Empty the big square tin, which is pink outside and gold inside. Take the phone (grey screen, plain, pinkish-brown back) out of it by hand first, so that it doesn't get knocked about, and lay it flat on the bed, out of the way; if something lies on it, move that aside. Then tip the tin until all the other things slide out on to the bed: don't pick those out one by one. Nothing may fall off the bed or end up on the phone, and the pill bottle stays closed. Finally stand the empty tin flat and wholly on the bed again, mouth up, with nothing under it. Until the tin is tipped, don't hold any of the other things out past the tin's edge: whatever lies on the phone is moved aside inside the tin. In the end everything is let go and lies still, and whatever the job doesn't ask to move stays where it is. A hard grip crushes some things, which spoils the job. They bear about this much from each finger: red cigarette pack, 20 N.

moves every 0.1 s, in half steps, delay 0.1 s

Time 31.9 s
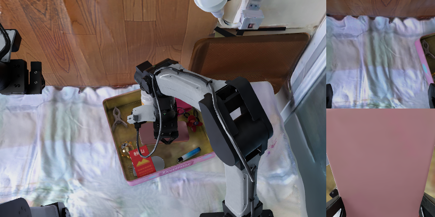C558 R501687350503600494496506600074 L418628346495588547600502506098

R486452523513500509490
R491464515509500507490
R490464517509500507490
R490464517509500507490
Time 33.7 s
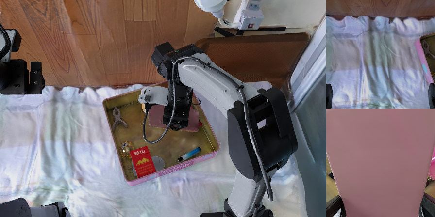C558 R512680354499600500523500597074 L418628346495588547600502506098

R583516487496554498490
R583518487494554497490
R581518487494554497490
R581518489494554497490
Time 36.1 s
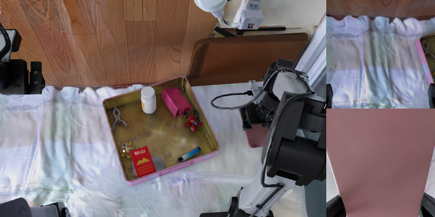C558 R571696354500600503600500507074 L418628346495588547600502506098

R498550476488504501490
R498550474488502501490
R498552474488502503490
R497554472486502503490
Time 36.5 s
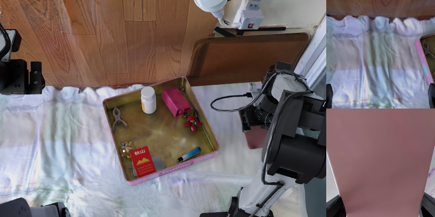C558 R571699354500600504600499507074 L418628346495588547600502506098

R496554474488502503490
R496550474488502501490
R496544474488502503490
R496538474488502503490
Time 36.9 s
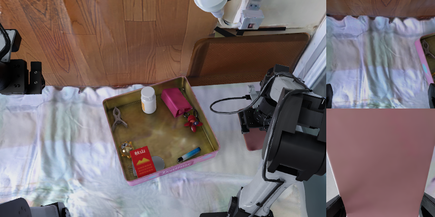C558 R571701354500600504600500507074 L418628346495588547600502506098

R496536474488502503490
R498536474488502501490
R498536474488502501525
R498528476490502501525
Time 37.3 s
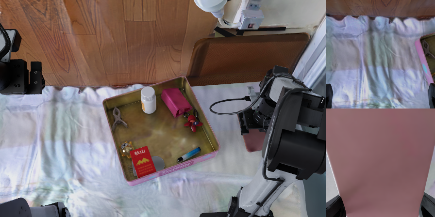C558 R571703353499600501600501507082 L418628346495588547600502506098

R501516486494502499515
R503510492
R501508494
R500504496
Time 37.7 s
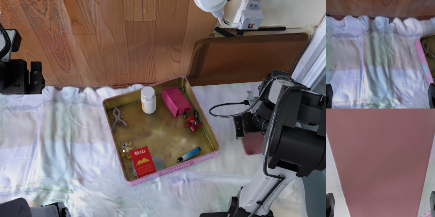C558 R571705351499600499600501506097 L418628346495588547600502506098

hold
hold
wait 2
R502488504 L526512506502498500500
R503476510 L553526511502496500500
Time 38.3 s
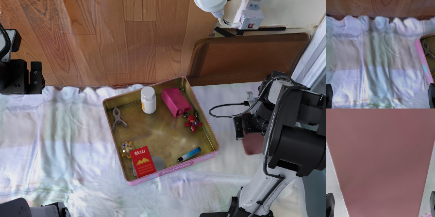C558 R571705351499600499600501506097 L418628347495588548600503506098

R503474512 L550526506
R506454521 L550526504502488498490
R506438521506500499500 L553526509506486501490
R508426523508500499500 L564532508504486500494
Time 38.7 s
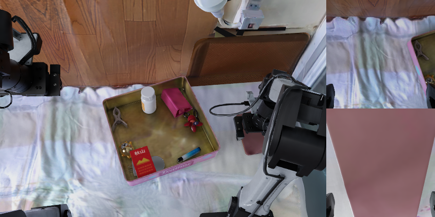C558 R570703349498600494600503506097 L430634349496587549600502504090

R512410525516506495500 L562534508504482500493
R516396526525510494500 L561534510504480500493
R516388522527514492500 L561534512506480501500
R518384518529516493500 L561536514506478501493
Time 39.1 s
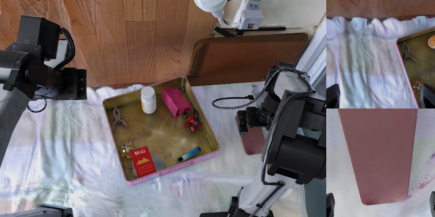C558 R572690350499600499600501501097 L444640351494586551600503506082

R519386516531518493500 L561540516506478501493
R519386512531520493500 L561544518504480500500
R517384510531520495500 L561546518502480502493
R515382509531520495500 L563544518504480502493
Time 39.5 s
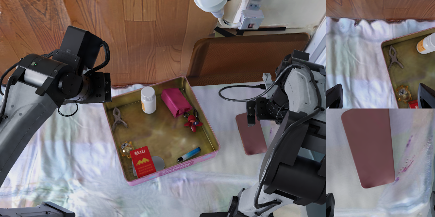C558 R574677349503600508600498492097 L455646353492585552599503510074

R513384509531520495500 L563544518504482502500
R511382507533520495500 L563544518506482503493
R512382505533522495500 L565544518506482503493
R510382503532522497500 L565544518506482503500
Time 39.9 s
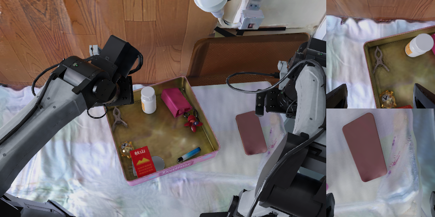C558 R578661348508598519598496479097 L469653356489584553599503515065

R510382503532520497500 L565542518506482503493
R508384501530520497500 L566538522508484501493
R508384499530520497500 L570528524510484499500
R506382497533520495500 L574520529512484497493
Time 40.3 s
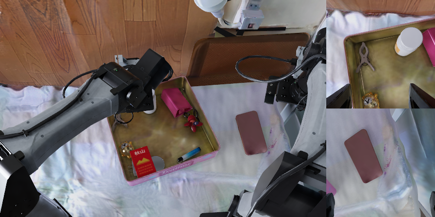C558 R580648348512595527595497470097 L479662358485584551598506519059

R507382495533520495500 L578518529514486497493
R505382492533520495500 L578520529514486497500
R503412494524514496500 L578522527512486497493
R496444496516506497500 L580524527512486497493
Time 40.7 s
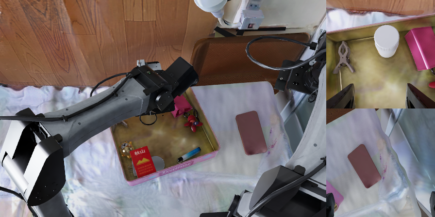C558 R582634348518591538591498459097 L493668361483583553597506523048

R494466495510502499500 L580524527512486497500
R494472495510500499500 L580526525512488497493
R494470495510500499500 L578526525512488499493
R492472495510500499500 L576528523512488501500
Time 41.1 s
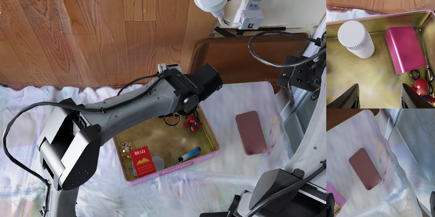C558 R582633348519591538591499458097 L505674364481581555596504527041

R492474495508500499500 L576530523510488501493
R494482497506498501500 L572528521510488499493
R496490500 L566526520510490499500
L553518517510492499500
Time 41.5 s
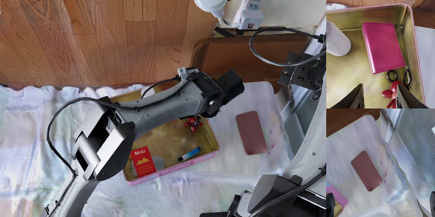C558 R581630347519589541591500458097 L517680367479580556595503530035

L543514514510492501494
L535510511508492501494
L533510511508494501500
L529510509508496501500
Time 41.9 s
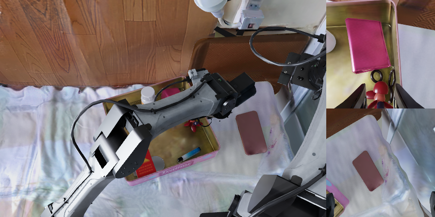C558 R581630347518589541591501458097 L523682369478579557594503533030

L524510506508496501500
L522510506506496503500
L520508506506496503500
L522510506506496501500
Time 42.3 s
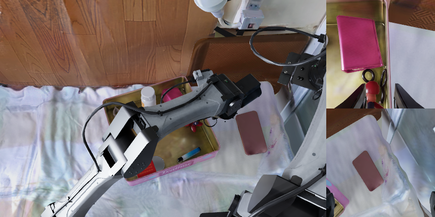C558 R581630347518589541591501458097 L527684370478579557594502534030

L520510504506498503500
L516508503506498503500
L510506503506498503500
L506504503
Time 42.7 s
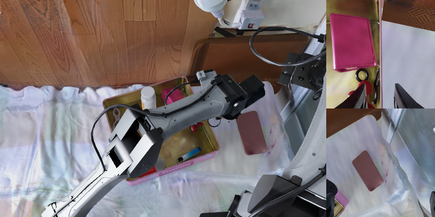C558 R581630347518589541591500459097 L528684370477579558594502535030

L504502502
L504502502
L504502500
L504502500
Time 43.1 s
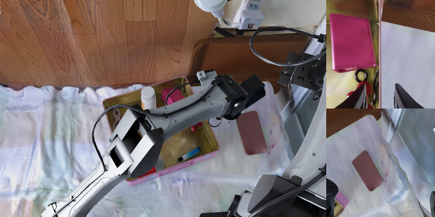C558 R581630347518589541591500459097 L528684370477578559594501535030

hold
hold
hold
hold
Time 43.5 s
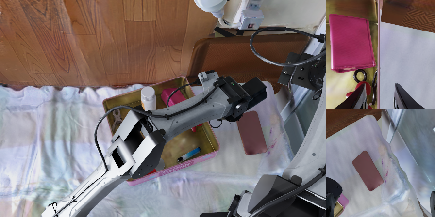C558 R581630347518589541591500459097 L529685370476577559594502535030

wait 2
L498520498
L498536496
L495542491
L493538489
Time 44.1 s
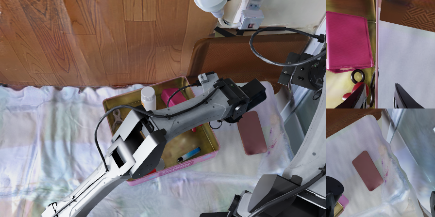C558 R581630347518589541591500459097 L529689370476577559593502535030

L497532492
L495530493
L495528493
L493526493
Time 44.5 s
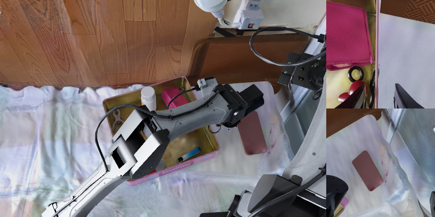C558 R581630347518589541591500459097 L529693370476577560594501535030

L493522493
L493522493
L494524495
L494524495
